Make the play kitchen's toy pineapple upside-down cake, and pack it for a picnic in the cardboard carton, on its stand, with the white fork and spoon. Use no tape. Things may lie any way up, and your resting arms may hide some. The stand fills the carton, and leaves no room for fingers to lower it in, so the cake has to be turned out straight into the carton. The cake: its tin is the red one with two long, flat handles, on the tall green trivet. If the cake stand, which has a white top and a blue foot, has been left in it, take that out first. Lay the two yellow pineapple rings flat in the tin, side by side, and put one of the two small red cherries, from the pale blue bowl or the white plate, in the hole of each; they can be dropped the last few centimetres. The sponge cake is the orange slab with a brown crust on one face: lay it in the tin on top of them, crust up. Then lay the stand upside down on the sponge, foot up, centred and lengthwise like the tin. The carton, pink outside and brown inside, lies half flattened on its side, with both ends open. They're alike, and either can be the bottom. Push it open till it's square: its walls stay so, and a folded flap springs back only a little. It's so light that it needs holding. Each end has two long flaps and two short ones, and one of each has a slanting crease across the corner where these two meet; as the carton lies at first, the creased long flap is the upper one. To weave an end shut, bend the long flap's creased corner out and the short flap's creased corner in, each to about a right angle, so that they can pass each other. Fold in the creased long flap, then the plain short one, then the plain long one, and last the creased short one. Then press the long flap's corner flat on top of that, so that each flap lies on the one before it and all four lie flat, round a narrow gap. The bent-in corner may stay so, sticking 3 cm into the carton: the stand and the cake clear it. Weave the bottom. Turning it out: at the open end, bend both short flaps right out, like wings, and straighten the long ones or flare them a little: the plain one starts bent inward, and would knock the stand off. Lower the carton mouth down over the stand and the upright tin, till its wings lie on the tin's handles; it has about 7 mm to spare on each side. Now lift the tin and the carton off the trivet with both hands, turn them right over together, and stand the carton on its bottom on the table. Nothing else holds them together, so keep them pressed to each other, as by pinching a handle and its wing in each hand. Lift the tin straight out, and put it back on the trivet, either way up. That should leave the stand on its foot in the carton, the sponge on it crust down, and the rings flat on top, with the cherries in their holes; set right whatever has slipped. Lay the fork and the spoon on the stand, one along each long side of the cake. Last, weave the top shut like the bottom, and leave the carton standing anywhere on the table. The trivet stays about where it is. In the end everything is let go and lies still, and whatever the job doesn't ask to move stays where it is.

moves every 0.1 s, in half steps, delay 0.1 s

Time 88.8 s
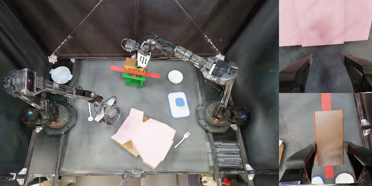C565 R498710393458590508522501598054 L469750321556574463444501417059

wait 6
R498500498
R498500498
R500502498
hold
R498506498
R498508498
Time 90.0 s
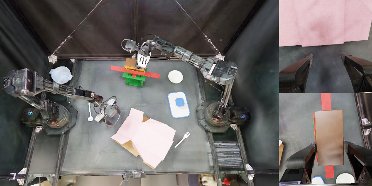C565 R498710393458591508522502597054 L469750321556574463444501417059

R498512498
R498512498
R500508496
R500504498
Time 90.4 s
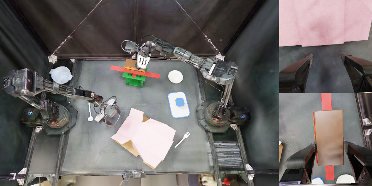C565 R498712393458590508523502597054 L469750321556574463444501417059

hold
hold
hold
hold
R498498498502498500516
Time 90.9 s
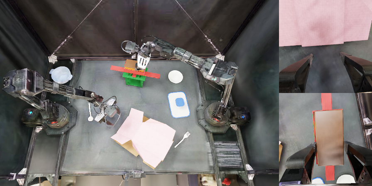C565 R498713392458590508523502597054 L469750321556574463444501417059

R498498498502498500516
R500498500502498500514
hold
hold
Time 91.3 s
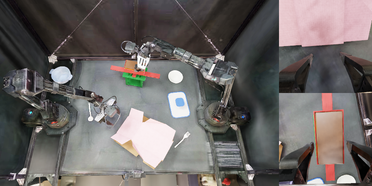C565 R498713392458590508522502597069 L469750321556574463444501417059

hold
R502496502
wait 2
R502488500
R502478500
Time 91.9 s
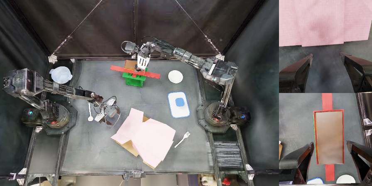C565 R498713392458591508522501598069 L469750321556574463444501417059

R504450500
R506422500
R529428492504484496500
R551442484507468490500
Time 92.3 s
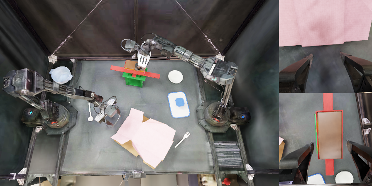C565 R499707391460591507519501598069 L469750321556574463444501417059

R580478470507440484500
R603514463506424478500
R617540456502414478500
R620550453497410480500
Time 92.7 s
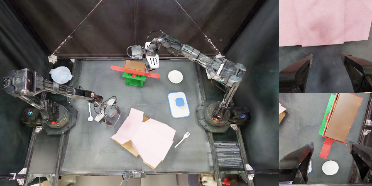C565 R512706385469595497477496597069 L469750321556574463444501417059

R622554451491410483500
R622556449485410487500
R626558447477412492500
R626558445470412496500
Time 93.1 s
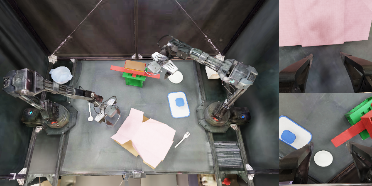C565 R533716376485597479425503566069 L469750321556574463444501417059

R628560443460414503500
R631562439453418507500
R623560443447432512500
R612556446443442516500
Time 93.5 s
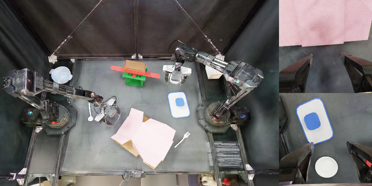C565 R554726367500589455401507514069 L469750321556574463444501417059

R558540470455464511500
R510528495470484504500
R491526491482494499500
R491526487490498499500
